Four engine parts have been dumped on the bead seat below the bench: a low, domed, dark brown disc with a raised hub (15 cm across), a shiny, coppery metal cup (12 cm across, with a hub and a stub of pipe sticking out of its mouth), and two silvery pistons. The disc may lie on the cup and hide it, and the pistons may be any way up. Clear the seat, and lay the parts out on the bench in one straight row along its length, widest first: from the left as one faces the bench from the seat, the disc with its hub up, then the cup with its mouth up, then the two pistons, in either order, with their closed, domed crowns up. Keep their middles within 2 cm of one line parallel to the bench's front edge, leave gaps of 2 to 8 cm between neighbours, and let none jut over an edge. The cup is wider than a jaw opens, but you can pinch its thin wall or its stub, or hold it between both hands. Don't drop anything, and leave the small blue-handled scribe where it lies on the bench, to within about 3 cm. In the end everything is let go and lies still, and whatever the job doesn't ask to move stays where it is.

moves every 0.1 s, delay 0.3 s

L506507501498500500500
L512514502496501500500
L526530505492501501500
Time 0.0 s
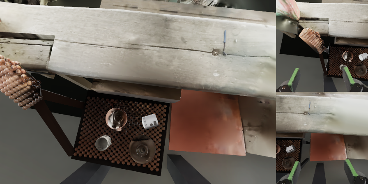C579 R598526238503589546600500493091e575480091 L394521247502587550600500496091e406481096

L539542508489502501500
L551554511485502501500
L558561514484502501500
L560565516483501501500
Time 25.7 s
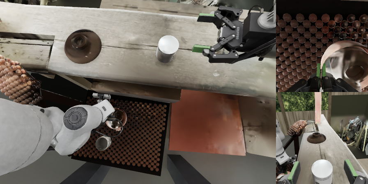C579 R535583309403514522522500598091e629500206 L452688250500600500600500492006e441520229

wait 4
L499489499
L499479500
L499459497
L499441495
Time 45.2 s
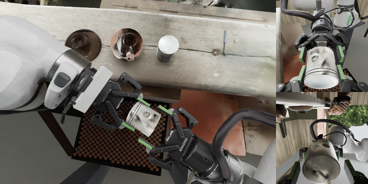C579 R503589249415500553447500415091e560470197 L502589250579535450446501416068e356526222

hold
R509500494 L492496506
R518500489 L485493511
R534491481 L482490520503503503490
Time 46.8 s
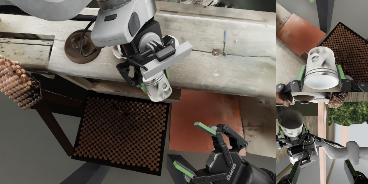C579 R522576238416498554446501416091e576459182 L515593277523589461411503454068e404508233

R504500502 L564504564541530509490
R503499502 L565498560538528506490
L563498554535527504490
L549510545527522503490
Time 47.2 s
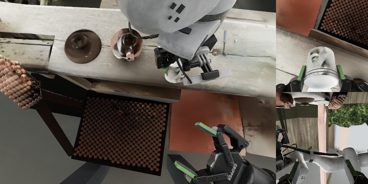C579 R523577239415500553447500415091e577459181 L530599290504600492402503479068e428509231

L537521538521518503490
L521536529513513502490
L511545523508509502490
L505543517505507501490
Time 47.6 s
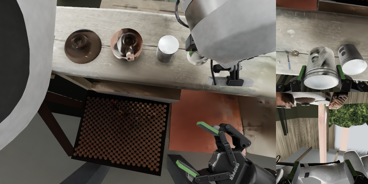C579 R524576239416500554446500416091e577459180 L549596302502597525400502502068e445513225

L503535514504506501490
L503526512503505501490
L503519511503505501490
L503515510504505501490e510511495
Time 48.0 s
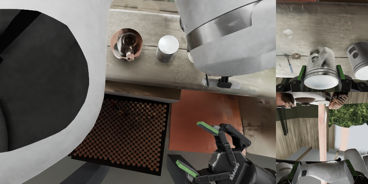C579 R524576239416500554446500416091e577459180 L552606305503595531400501507068e450520224

L503515509504506502490e510510495
L503513507503505502490
L503509505502505502490
L503507505502505501490
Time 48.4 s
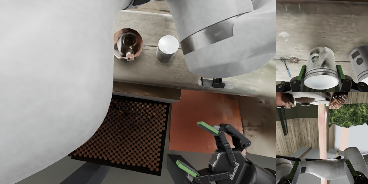C579 R524576239416500554446500416091e577459180 L552611307503595532400501507068e451523224

L502507505501505501490
L502508505501505501490
L502508505501505501490
L502507504501504501490
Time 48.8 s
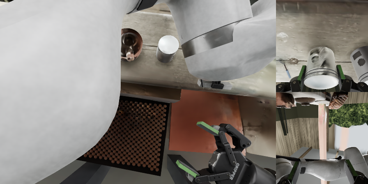C579 R524576239416500554446500416091e577459180 L552611307503594533400500507068e452524223

L502505502
L502503501
L501503500
L500503500
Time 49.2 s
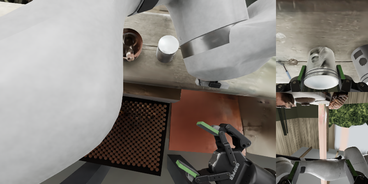C579 R524576239416500554446500416091e577459180 L553613308503594534401499511068e453525223

L499503499
L499503499
L499503499
L499503499
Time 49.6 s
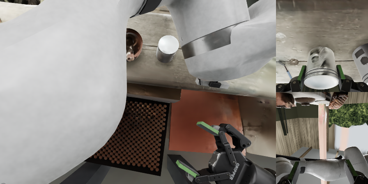C579 R524576239416500554446500416091e577459180 L553613308503594534401499512068e453525222

L499503499
L499503499
L499503499
L499503499499500499524
L499503499499500499524
L499503499499500499524
L499501499500500500516
L499496500500500500506
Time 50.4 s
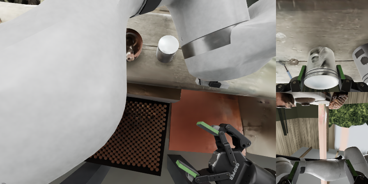C579 R524576239416500554446500416091e577459180 L553613308503594534401499512072e453526222

L500492500
L500492500
L499492500
L499493500
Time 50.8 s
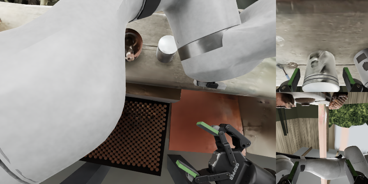C579 R524576239416500554446500416091e577459180 L553615308504594533401500512091e453527223

L498496499
L498498498
L497501498
L497502497
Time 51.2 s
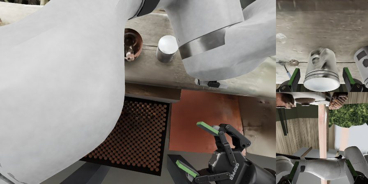C579 R524576239416500554446500416091e577459180 L553613309505594534401501512091e453526223

L497501498
L497491495
L498480492
L497461488
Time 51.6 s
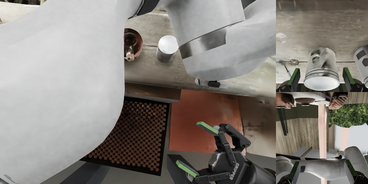C579 R524576239416500554446500416091e577459180 L553614308504594533401500512091e453525223

L496447484
L495441486
L494440488
L494453492
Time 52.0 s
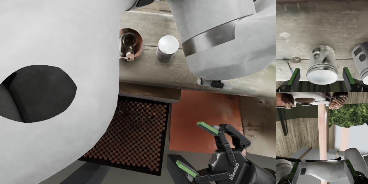C579 R524576239416500554446500416091e577459180 L554606306505594533401500513091e451520223

L495467495
L497484497
L499496498
L500502499
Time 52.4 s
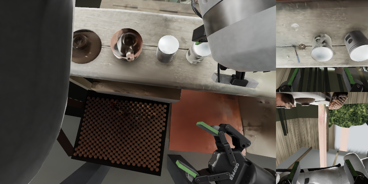C579 R524576239416500554446500416091e577459180 L553588304504594534401499513091e448510222

L501503499
hold
L502500501
L502500501
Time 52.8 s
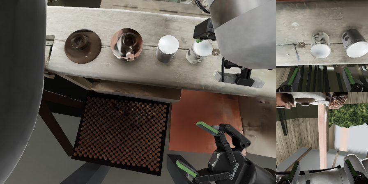C579 R524576239416500554446500416091e577459180 L552587303503594534401498513091e447508221

L502500501
L502500502
L502500502
L502500502
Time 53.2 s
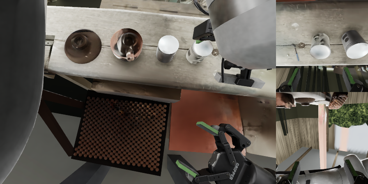C579 R524576239416500554446500416091e577459180 L552587303503594533401499512091e447508222

L502500502
L502500502
L502500502
L502500501
L501500501
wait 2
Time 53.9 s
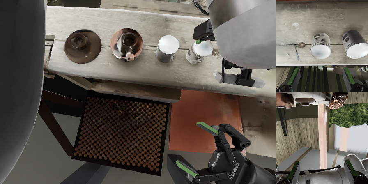C579 R524576239416500554446500416091e577459180 L552587303503594533401500512091e447508222

hold
hold
hold
hold
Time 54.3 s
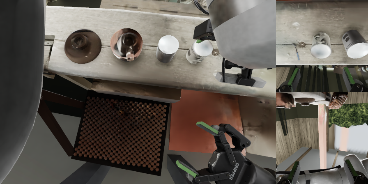C579 R524576239416500554446500416091e577459180 L552587303504594533401500512091e447508222

hold
hold
hold
hold
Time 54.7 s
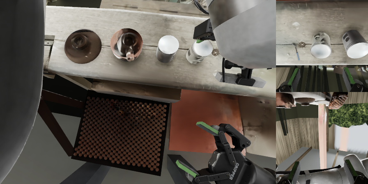C579 R524576239416500554446500416091e577459180 L552587303504594533401500512091e447508222

done
